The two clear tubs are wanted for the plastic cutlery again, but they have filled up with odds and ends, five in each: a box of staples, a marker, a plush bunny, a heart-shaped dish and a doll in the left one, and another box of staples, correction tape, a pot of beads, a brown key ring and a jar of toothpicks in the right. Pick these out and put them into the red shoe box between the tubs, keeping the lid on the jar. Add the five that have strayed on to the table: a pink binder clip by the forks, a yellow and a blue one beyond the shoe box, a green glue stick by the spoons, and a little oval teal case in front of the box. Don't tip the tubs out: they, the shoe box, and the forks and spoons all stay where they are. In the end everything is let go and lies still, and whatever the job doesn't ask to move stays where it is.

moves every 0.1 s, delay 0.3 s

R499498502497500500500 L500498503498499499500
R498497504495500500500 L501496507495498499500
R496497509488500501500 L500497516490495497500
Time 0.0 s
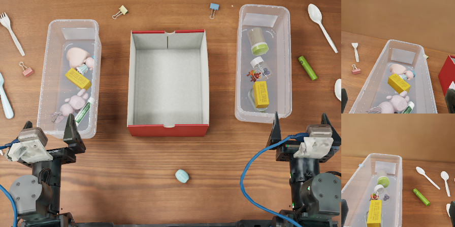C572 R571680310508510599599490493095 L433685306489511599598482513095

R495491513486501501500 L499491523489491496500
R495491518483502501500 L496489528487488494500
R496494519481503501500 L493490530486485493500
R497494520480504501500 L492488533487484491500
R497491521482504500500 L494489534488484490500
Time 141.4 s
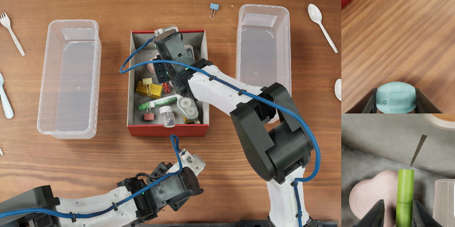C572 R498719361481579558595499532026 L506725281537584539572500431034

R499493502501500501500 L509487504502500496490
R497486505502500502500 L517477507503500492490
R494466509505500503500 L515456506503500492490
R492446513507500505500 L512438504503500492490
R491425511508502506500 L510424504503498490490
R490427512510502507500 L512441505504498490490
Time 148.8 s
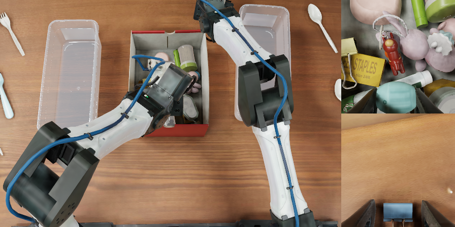C572 R534726410517571569597499477033 L496717332508586549600492497034

R500506497498500499477 L500504497
R500506497 L500503498
R500506497 L500502499
R500506497 L500502499
R500504498 L502494502501500499500
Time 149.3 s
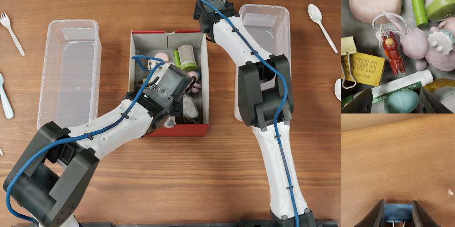C572 R534725411517570569597499477024 L496717331509587549600492497045

R500502499499500500490 L504487505503500498500
R498486504503500501490 L507468509505500496500
R497472509505500502490 L510449513507500495500
R497451509506500502490 L511426512509500494500
R496451509506500502490 L513430514511500493500
R495430513510500503490 L511425511510499493500
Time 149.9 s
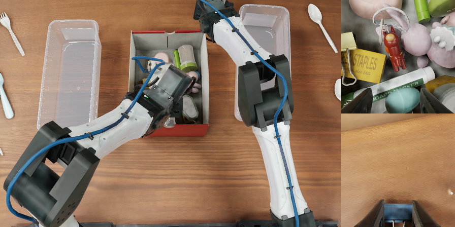C572 R534726410517571569597499477024 L495717330508588547600493497045

R495431515512500503490 L506448507507499496515
R495410514513499504490 L500439506508498497515
R496415513513499504490 L499448506508498497507
R495416516515499505490 L502454508509498496500
R494424517516499505490 L503465508508499496500
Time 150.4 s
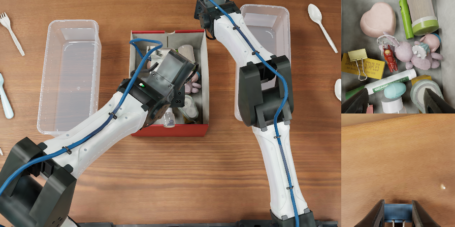C572 R534724408518574564597496477024 L496701331509587549600491497056

R496412512514499504490 L496453505507498498500
R496418510513499504490 L496453505507498497500
R495419513515499504490 L500454508509498496500
R495425514515499504490 L500464508508498496500
R493423503511497503490 L488468502506498499500
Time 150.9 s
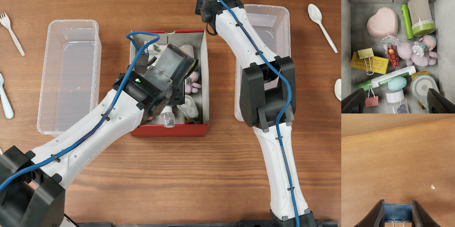C572 R534717408518575564597496477024 L495694331508587549600492497060

R494427502511497503490 L488469502506498499500
R494428506513497504490 L491469504507498498500
R493425497511496504490 L485468500506498499500
R492434493508495503490 L482471499505499500500
R487432486507494503490 L474469499506498500500
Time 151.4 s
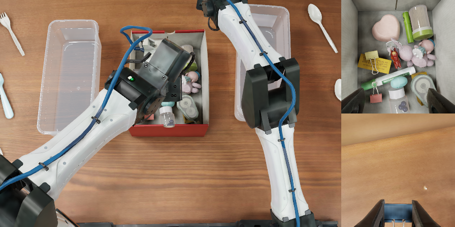C572 R535709407518574565597496478024 L494688331509586551600491498060

R481427482508493503490 L469471497506499501500
R479432484509493503490 L472478495505500502500
R472435481510492504490 L470483495505500502500
R468443475509492504490 L466486494504500502500
R465449472509492504490 L461487495505500502500
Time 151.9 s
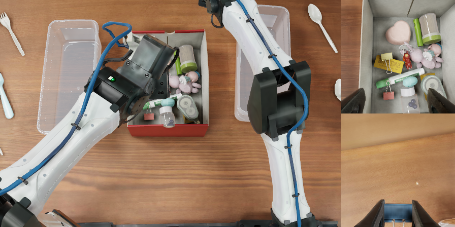C572 R534698402516574565598495481024 L485683330507585553600492501060

R462451471509492505490 L461486495506501501500
R462454470509493505490 L463487495506502501500
R463456471510494506490 L463488495505502501500
R464458472510495506490 L465489495505502501500
R466458471509495506490 L465489495505503502500
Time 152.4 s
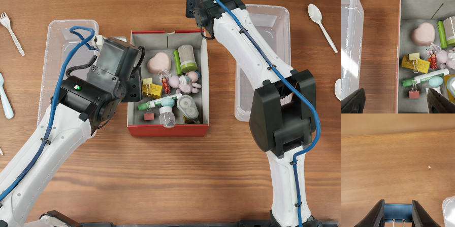C572 R523693390511574566599494490024 L470682328502584555600495504060

R467458472509496506490 L466489494505503502500
R467463473509496505490 L466492495504503502500
R468468474509497505490 L467494495503503502500
R478469484508498505490 L480494497503504502500
R483474489508499505490 L483495497503504501500
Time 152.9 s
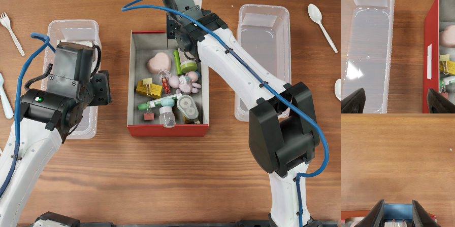C572 R510693377504575566600495499024 L453682327498582557600497507060

R486476493508499506490 L483494497503504501500
R484479491507498505490 L480495497503503501500
R485474493507498506490 L489492498504503501500
R487472497508499506490 L493493498504503501500
R489473500508499506490 L494493499504503501500
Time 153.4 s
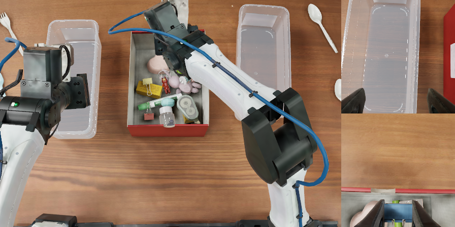C572 R504697370503575566600494503024 L443684325497583555600499508060

R490474501508499506490 L492494499504502501500
R490474501508499506490 L493494499504502501500
R489475500508499506490 L494494498504502500500
R489475500507499505490 L495493499504501500500
R489472501507499505490 L497491499504501500500
